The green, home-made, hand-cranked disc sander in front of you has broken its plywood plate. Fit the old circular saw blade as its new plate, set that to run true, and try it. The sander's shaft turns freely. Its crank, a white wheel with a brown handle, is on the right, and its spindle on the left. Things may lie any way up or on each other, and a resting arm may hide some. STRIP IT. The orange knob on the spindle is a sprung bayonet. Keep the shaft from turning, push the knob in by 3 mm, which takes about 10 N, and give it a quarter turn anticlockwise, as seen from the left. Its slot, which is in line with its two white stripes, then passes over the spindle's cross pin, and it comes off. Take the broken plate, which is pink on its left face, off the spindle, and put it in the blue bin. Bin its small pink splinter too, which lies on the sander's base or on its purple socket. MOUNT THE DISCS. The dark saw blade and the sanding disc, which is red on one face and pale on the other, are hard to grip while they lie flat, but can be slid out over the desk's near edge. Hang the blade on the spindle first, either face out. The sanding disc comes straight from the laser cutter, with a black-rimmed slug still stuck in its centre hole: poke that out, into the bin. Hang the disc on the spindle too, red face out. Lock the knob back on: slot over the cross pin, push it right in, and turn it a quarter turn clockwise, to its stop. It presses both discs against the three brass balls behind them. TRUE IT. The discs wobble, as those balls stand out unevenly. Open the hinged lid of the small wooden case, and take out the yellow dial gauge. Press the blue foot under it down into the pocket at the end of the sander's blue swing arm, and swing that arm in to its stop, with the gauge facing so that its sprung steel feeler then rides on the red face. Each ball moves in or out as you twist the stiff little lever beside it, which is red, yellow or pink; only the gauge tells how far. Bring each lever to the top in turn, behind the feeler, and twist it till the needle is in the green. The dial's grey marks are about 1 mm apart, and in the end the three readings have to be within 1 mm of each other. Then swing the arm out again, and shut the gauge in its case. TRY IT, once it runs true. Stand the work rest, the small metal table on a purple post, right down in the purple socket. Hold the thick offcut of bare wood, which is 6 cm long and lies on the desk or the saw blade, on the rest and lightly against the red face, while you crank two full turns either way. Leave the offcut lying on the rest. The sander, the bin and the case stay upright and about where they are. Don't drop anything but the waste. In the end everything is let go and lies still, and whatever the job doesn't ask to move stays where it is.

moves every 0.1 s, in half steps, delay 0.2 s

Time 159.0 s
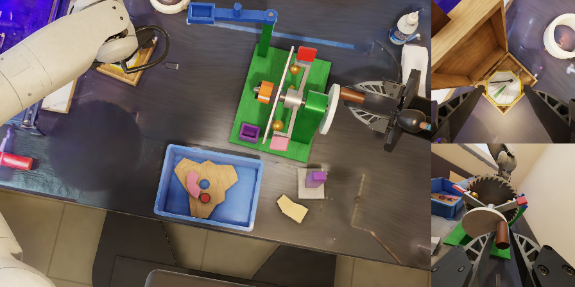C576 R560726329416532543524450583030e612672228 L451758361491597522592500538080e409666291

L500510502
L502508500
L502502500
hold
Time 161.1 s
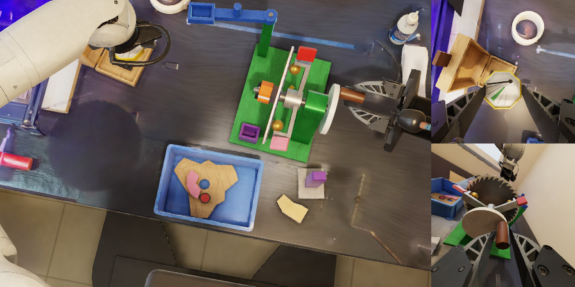C576 R560726329416532543524450583030e612672228 L458742359498598520600502499066e406659290

L520462498504532502490
L520460498504534502490
L524454498504536500490
L522454500502536500490
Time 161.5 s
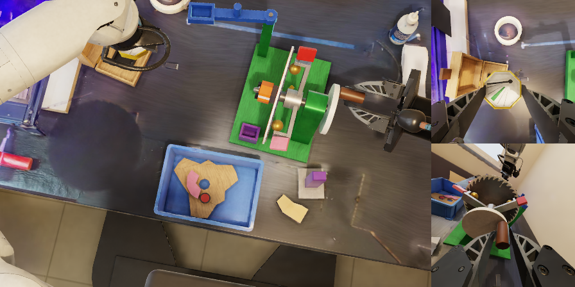C576 R560726329416532543524450583030e612672228 L462734358501598522596505474066e404657289

L522456500502536502490
L518456502504536504490
L515448507507536505490
L513448509506534503490
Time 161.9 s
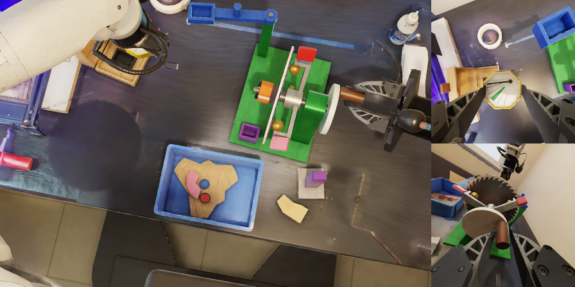C576 R560726329416532543524450583030e612672228 L467728355508598520586504448066e405648290

L515456507504534504490e526422499
L515460507502536504490e526438499
L515458509502538504490
L515462507500536502490
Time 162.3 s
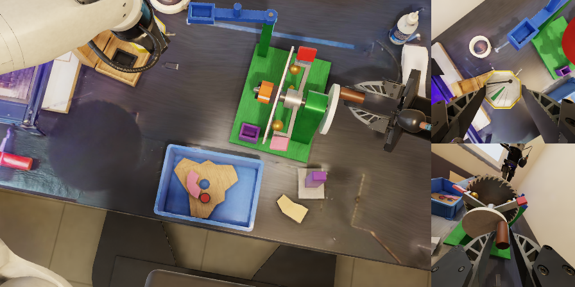C576 R560726329416532543524450583030e612672228 L471720355511598519569506428066e409631290

L517468504498536500490
L517472506500536500490e536452500
L515474507500534502490e542450500
L509472509500534504490
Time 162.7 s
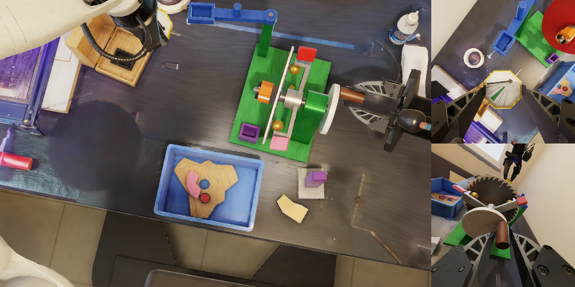C576 R560726329416532543524450583030e612672228 L474714355516598513546504411066e413625290

L513476511500536500490
L515484510498536500490
L515486512498536500490
L517490512498536500490
